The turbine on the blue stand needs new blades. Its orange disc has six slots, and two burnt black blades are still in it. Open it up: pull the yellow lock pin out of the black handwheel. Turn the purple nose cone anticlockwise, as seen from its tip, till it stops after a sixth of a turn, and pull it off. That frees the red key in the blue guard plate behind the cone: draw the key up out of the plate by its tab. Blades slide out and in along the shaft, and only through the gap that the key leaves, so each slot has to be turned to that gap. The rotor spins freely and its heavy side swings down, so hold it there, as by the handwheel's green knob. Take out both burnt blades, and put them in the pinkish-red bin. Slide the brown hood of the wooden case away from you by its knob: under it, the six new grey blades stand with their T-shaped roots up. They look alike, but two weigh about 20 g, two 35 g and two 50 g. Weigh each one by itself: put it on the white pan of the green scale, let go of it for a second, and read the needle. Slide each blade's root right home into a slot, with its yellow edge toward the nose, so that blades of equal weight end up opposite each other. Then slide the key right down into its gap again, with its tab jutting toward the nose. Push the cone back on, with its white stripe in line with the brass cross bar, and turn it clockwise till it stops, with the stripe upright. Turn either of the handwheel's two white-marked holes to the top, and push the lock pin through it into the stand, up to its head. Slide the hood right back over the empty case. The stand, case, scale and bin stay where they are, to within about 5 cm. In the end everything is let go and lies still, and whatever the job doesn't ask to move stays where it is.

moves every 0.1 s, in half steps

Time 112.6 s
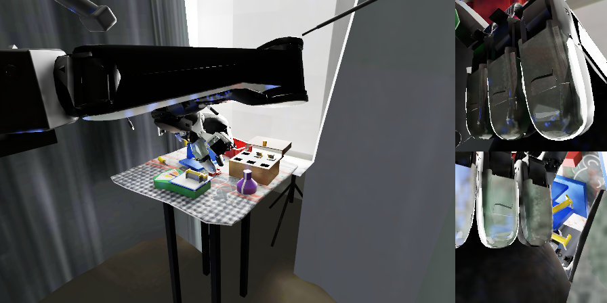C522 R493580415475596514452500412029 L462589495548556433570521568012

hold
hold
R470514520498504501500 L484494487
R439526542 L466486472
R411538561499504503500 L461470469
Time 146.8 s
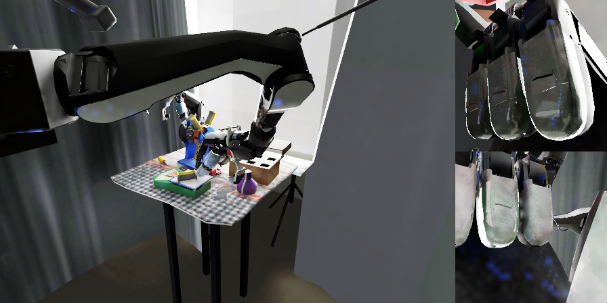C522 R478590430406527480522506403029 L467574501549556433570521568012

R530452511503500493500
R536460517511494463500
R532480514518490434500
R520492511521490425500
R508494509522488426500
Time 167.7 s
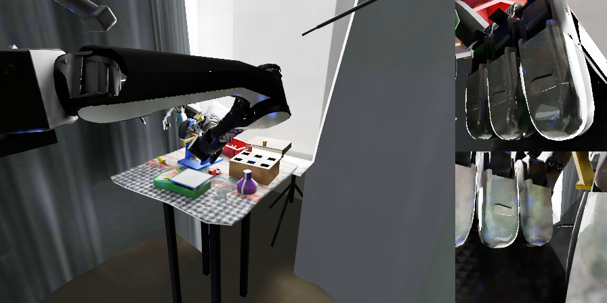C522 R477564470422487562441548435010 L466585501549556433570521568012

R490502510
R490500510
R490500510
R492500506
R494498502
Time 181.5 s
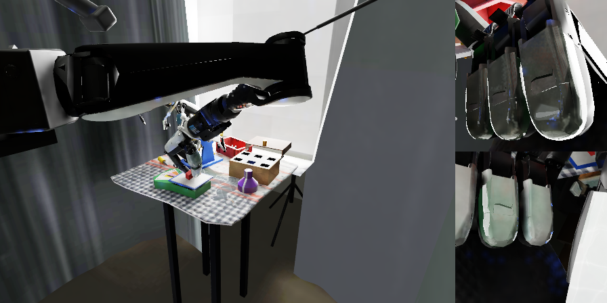C522 R473593428478589461576490436016 L466585501549556433570521568012

R499510498500500500521
R499504498500500500514
R499504498498500501510
R499502498500500500507
R499502498500500500506
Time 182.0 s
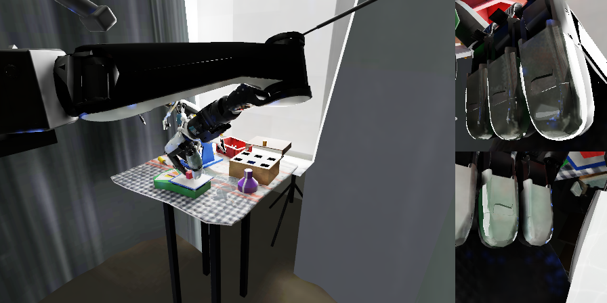C522 R472593428478589461576491436025 L466585501549556433570521568012

R499502498500500500505
R500502500500500500505
R505476507
R510450510
R498450508521496488500
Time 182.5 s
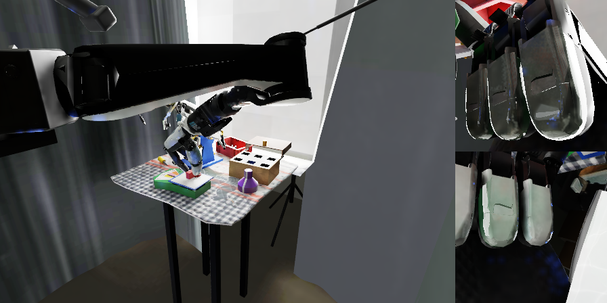C522 R473589429479590462576491436026 L466585501549556433570521568012

R488468496539492475500
R460488474549488469500
R446498464554486465500
R439502462550490467500
R442504458544496472500
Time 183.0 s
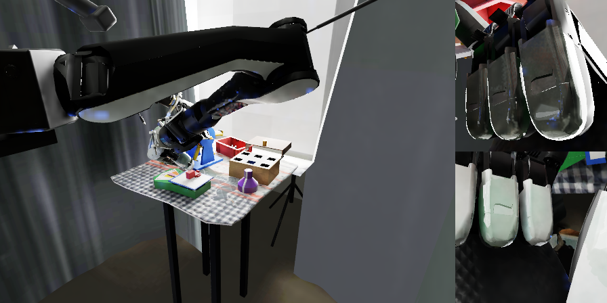C522 R467586426512599506580494440026 L466585501549556433570521568012

R443510457538502478500
R442510462541504482500
R457510474521504495500
R471510483
R492500498
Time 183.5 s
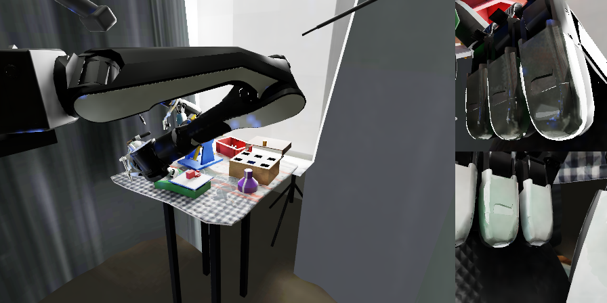C522 R458587420522594525579498439026 L466585501549556433570521568012

hold
hold
hold
R521498512483498497500 L502490506
R539496522467494494500 L505480511
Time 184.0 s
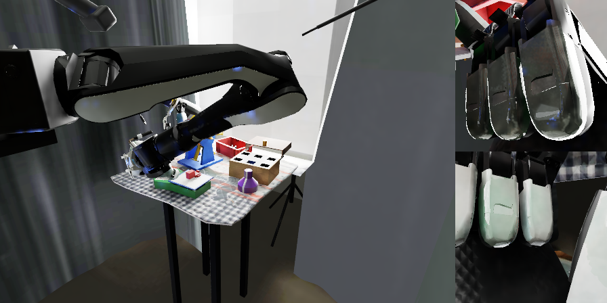C522 R459588421523596517580492440026 L467584501548556433570521568012

R552488530465494505500 L506476508
R554488528466500521500 L502480506
R557494526469506536500 L499486503
R559498525469512550500 L499488503
R549510522482508537500 L498492501
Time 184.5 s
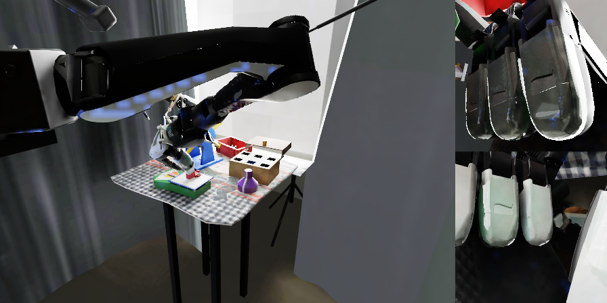C522 R469588426497599489581496442026 L468580502548556432570521568012

R536520517492508523500 L497496502
R516536506495506511500 L498498504
R496544498496500505500
R494530495495500503472
R492514496498500504472
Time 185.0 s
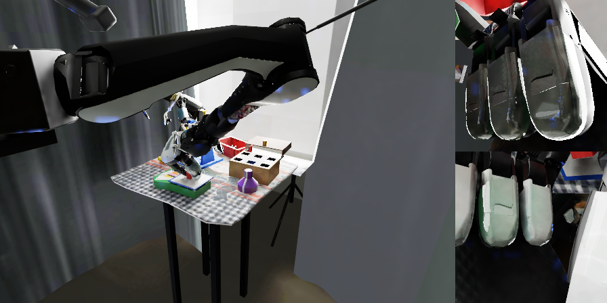C522 R473594428490599487580500439016 L468579502548555432570521568012

R497502499501498502485
R498502497498500501490
R500502500498500501490
R500500500498500501490
R503468505501500502490
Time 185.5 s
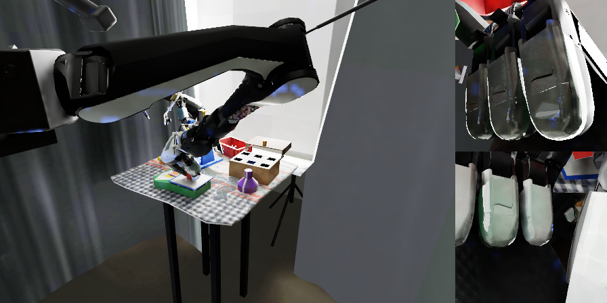C522 R472594427488598485579500439014 L468579502548555432570521568012

R504438509502502503490
R506426540506512533490
R506432561506522564490
R516442572506530579490
R521448573509532576490
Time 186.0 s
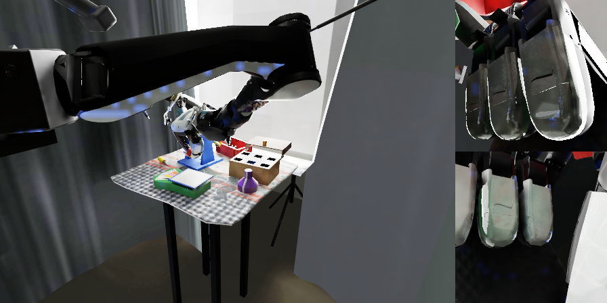C522 R473578439445584495560535428014 L468579502548555432570521568012

R515454567512532577490
R504454565516532576490
R499456562520536574490
R494456558518536572490
R487456555518538572490
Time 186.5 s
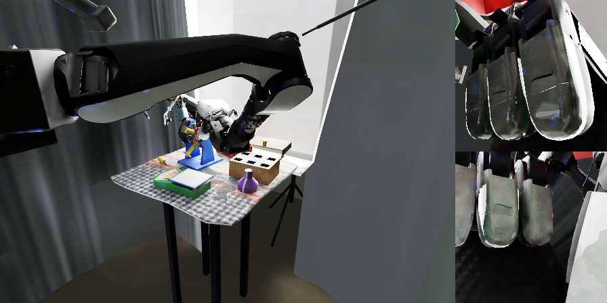C522 R477566455411533531500567426014 L468579502548555432570521568012

R483454553520540571490
R478458549519540570490
R477460548517540566490
R476482529508520540490
R477498513506502515490
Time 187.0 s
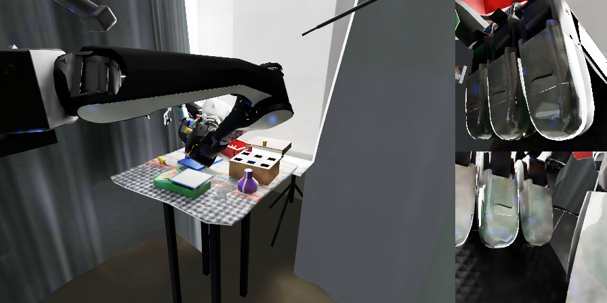C522 R477559465421490560448563442014 L468579502548555432570521568012

R490510507
R503512508
R501508504
hold
R494494499
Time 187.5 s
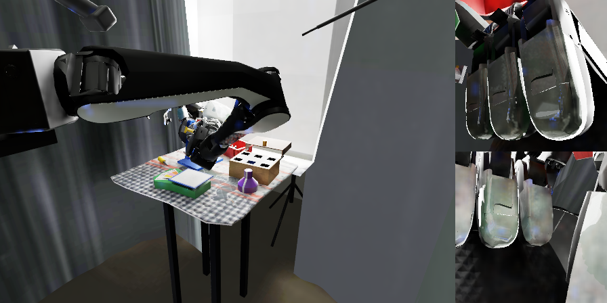C522 R477561467421489560447563442014 L468579502548555432570521568012

R493494497
R497496499
hold
hold
hold
R501502504493498507490
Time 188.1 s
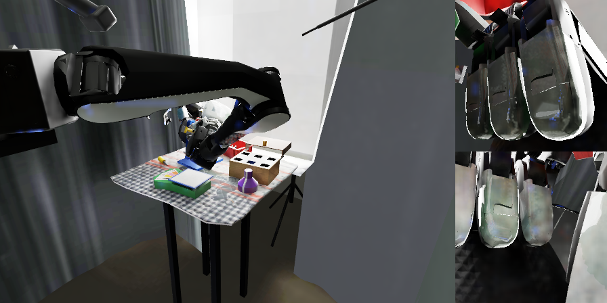C522 R476561467420487559447562442014 L468579502548555432570521568012

R501506509487498514490
R500504507491498508490
hold
hold
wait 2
R501506502
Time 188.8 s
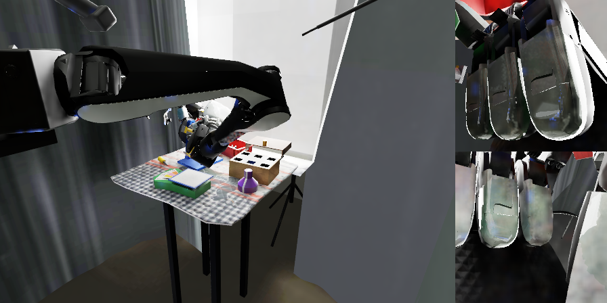C522 R476562468420486559445556438014 L468579502548555432570521568012

R499512503
R499512503498500501490
R496512498
R494510495497500502490
R498510497493500507490
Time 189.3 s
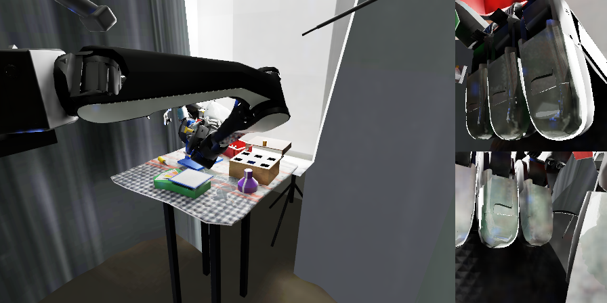C522 R476563468420485559444555438014 L468579502548555432570521568012

R501508502490500510490
R505506504487500509490
R506508505485500510490
R507514507487500509490
R510520508487502506490
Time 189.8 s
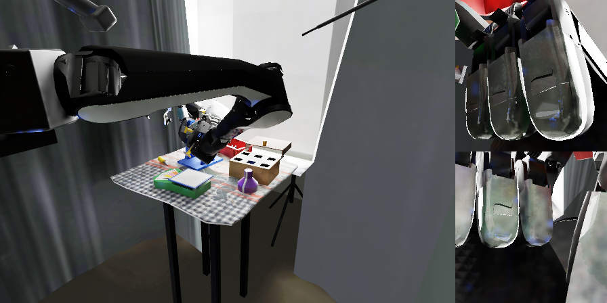C522 R476562468421482559440546434014 L468579502548555432570521568012

R510520508490502502490
R513524508491502501490
R517530507493502500490
R519534506493504497490
R521534505491506497490
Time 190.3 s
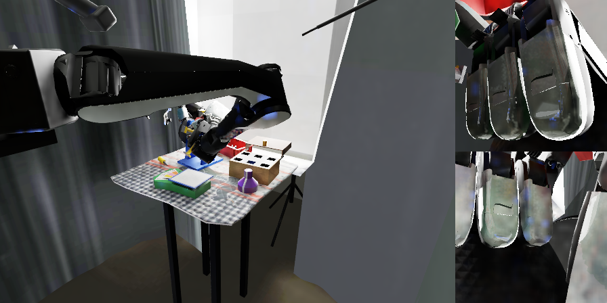C522 R475562469420479557441545433014 L468579502548555432570521568012

R500500500500500500490
R500500500
R503506501
R500506500
R499502498
R498496497
R498500494507496500490
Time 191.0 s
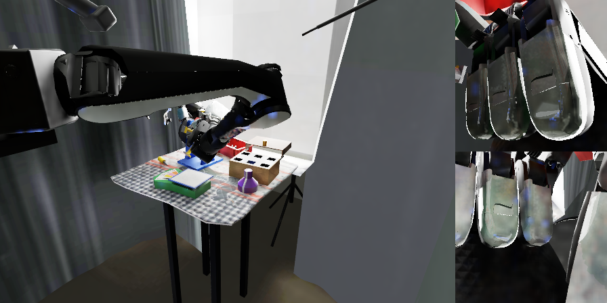C522 R475562469420479556441545433014 L468579502548555432570521568012

R500502493517492500490
R506510491519492499490
R507514493519494499490
R505512494520494498490
R505510494522492500490
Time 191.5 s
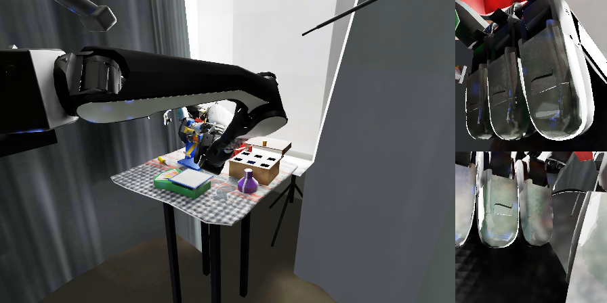C522 R475562467416470545446556438014 L468579502548555432570521568012

R504510499512496499490
R504508502
hold
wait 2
R499498503
R501496504501502497490
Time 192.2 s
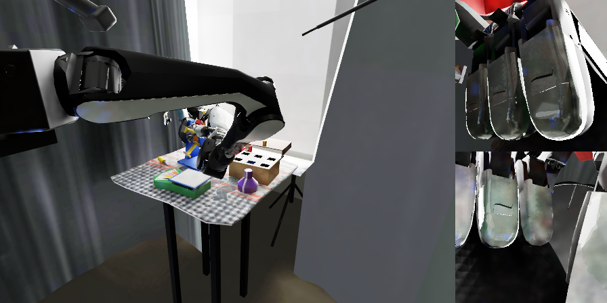C522 R476563467416469544447559439014 L468579502548555432570521568012

R502498506
R502504506
R501506504
R501504502
hold
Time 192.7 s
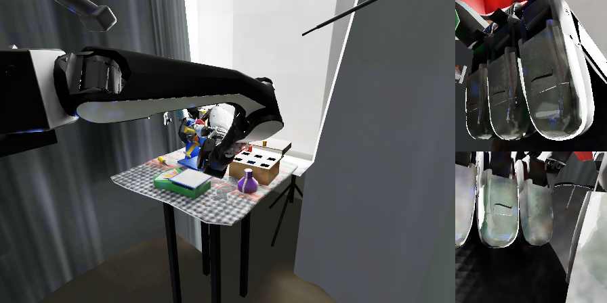C522 R476563468416470544447559440014 L468579502548555432570521568012

hold
R498504497
R497508495
R498506494498500501490
R499504496
R500502500492500506490
R501502502490498510490
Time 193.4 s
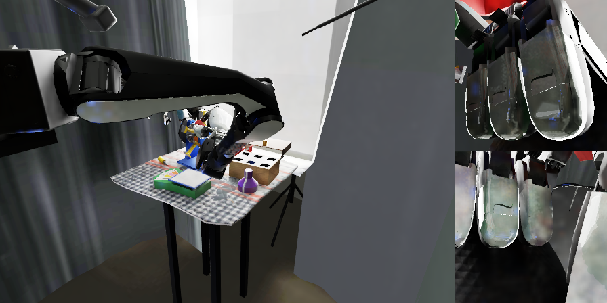C522 R476564467417468545445556438014 L468579502548555432570521568012

R499502503488498511490
R502502503487500509490
R503502505486500512490
R505504507486500512490
R505508507488498508490
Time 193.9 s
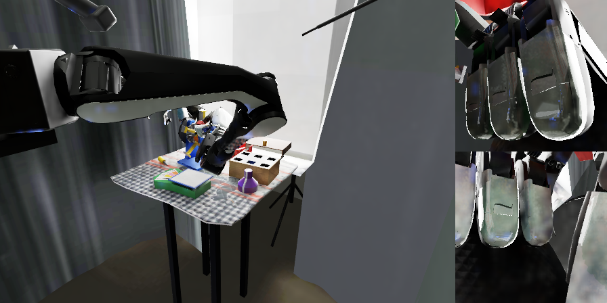C522 R477565469420465549440544433014 L468579502548555432570521568012

R503510505493498505490
R502512503
R503514505
R505514504
R505514504
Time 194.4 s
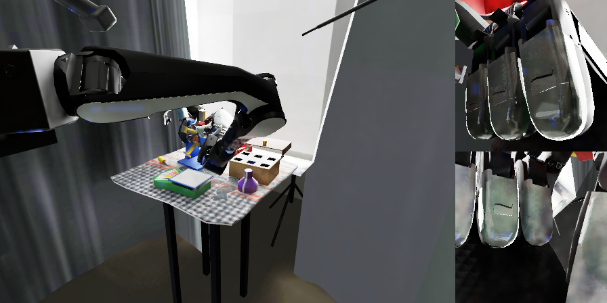C522 R478566469420464548440542432014 L468579502548555432570521568012

R504510502
R504510502
R504510502
R504510502
R504510502
R504510502
R504510502
R504510502
R500500500500500500490
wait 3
R500502500500500500522
R500502500500500500522
R500502500500500500516
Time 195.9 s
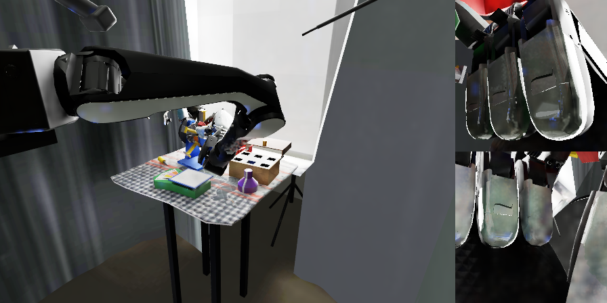C522 R478566470420464548440543432021 L468579502548555432570521568012

R499498498500500500511
R499498498500500500508
R499498498500500500506
R497498499500500500505
R498498501500500500505
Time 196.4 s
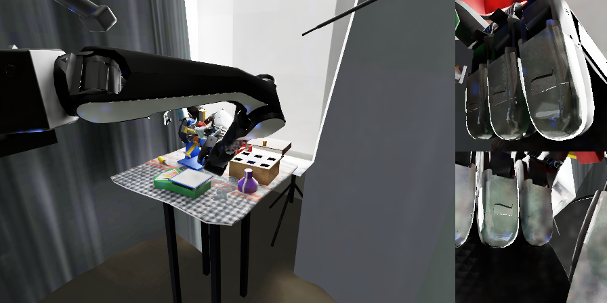C522 R478566469420464548440542432026 L468579502548555432570521568012

R500498500500500500505
R520494484
R538488467
R548488457496492483500
R548492457491482470500
R547500455483472451505
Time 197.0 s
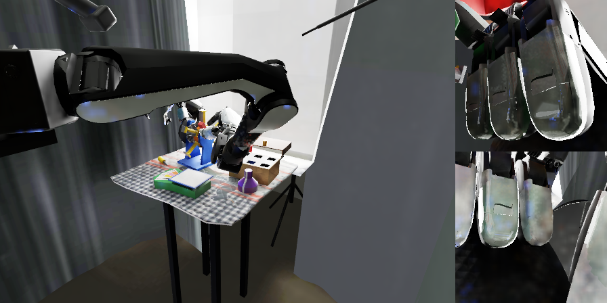C522 R483566461411477540454546424026 L468579502548555432570521568012

R549508454476466437505
R555508452471470430506
R562506452470476428506
R560506446470484428506
R557508446473488426506
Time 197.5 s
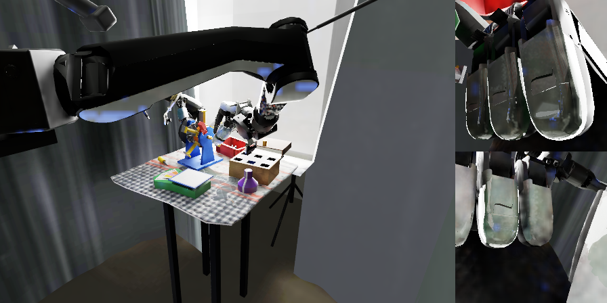C522 R492569449409540512503536407028 L468579502548555432570521568012

R548508443475494425506
R548506443480500422506
R538506439484504424506
R537508441489506420506
R533510438493506420507
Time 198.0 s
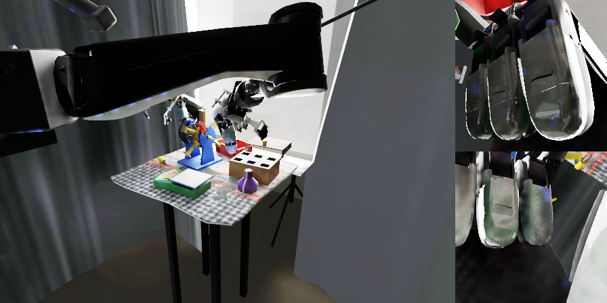C522 R503573435456590502520512403031 L468579502548555432570521568012

R524512437495506423506
R520514435499504425506
R522518434501500421506
R524520432505494426507
R524524430508490434506
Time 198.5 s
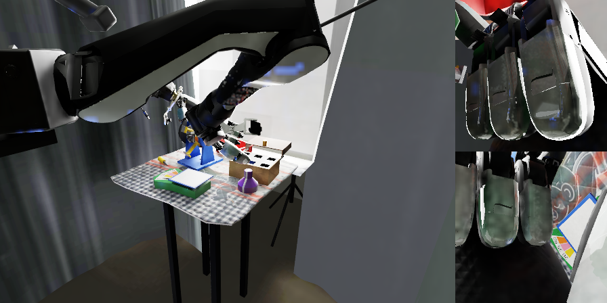C522 R512576420523597506523501403034 L468579502548555432570521568012

R528526427512484443506
R530528428514478449506
R523520452508486470505
R512514479502498492505
R504500499502500499505
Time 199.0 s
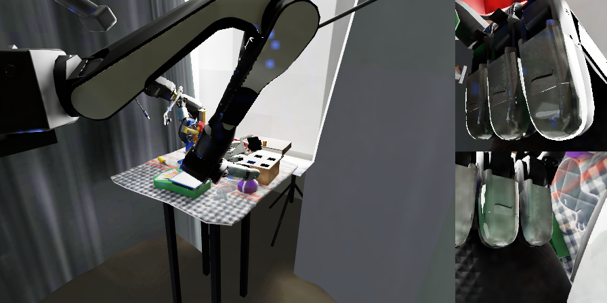C522 R516580409547587516534499406036 L468579502548555432570521568012

R501498502502500499505
hold
hold
hold
hold
L500500500500498500527
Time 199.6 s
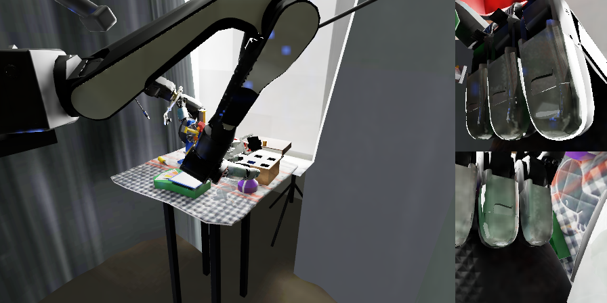C522 R516580409547587517534500406036 L468579502549555432570521568013

L500500500500498500527
L500500500502500499519
L499500498500500500512
L500500500500500500508
L500500500500500500506
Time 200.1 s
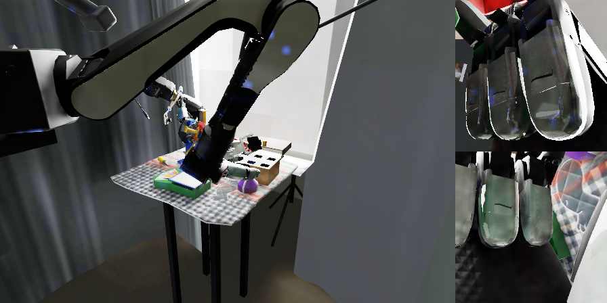C522 R516580409547586517534500406036 L468579502549555433570521568027

L500500500500500500505
L500500500500500500505
L500500500500500500505
R503510539500504500500 L480500516500500500505
R505522577500508500500 L462500533
R501532604502510503500 L446492520
R497540609501510504500 L434486499501496502500
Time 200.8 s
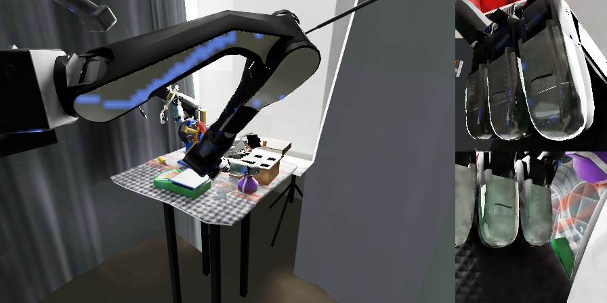C522 R519583423550585513527499404036 L462578505550555433570520569029

R492544573501506504500 L432502465523504498500
R492546537 L428528438543512499500
R494550512 L421548414544508511500
R499548503 L426548403537498515500
R500530500 L442538416535494519496
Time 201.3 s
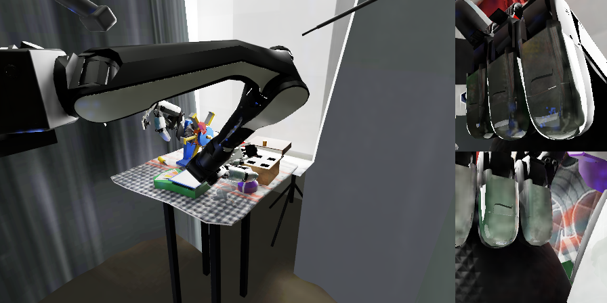C522 R519593430549586513526500403036 L446586492544578455572500569030

R497512499 L462520446519494516500
L464522445511488519500
R500500500500500500462 L476514465508492512500
R500500500500500500462 L490506478
R500500500500500500478 L500500493
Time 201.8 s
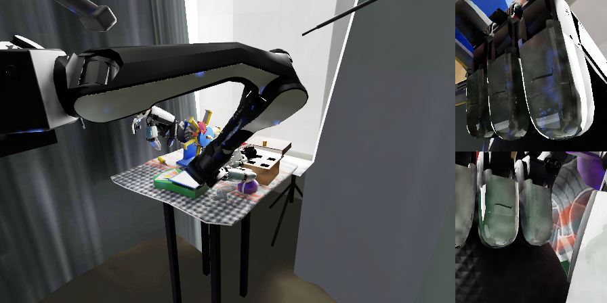C522 R518594430549586513526500403021 L441590483537585463569501572030

R500500500500500500483
R500500500500500500483
R500500500500500500483
R501470502
R499440503
R495404511513510525490
R494380519523520550490
